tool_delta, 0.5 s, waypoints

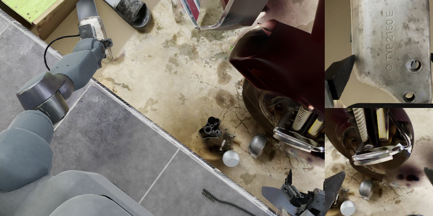R 425 1110 14, 27 59 76, 94 0 -33, 101. L -270 1436 541, -10 90 42, 97 -1 25, 96. Camera 1499, 0 98 19, 100 0 0

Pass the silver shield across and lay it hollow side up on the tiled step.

L472559489507500481459
